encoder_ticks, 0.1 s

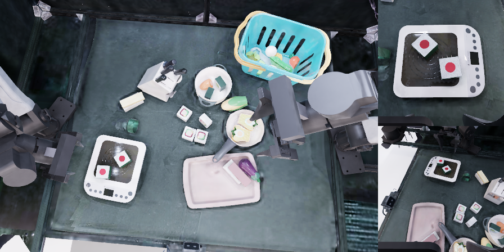R joints -1 75 81 -48 0 1, -60 -128 273, -13 73 -67, 99 16 -2, 74. L joints -31 45 29 -51 -26 -43, -101 342 67, -6 -55 -83, -99 15 -3, 74. Camera -188 14 791, 27 1 -96, 5 -100 0
2038,2897,2970,1499,2043,2059,74,1694,2562,2373,1470,1754,1555,74

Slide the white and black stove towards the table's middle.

2038,2897,2970,1499,2043,2059,74,1697,2586,2296,1577,1756,1554,74
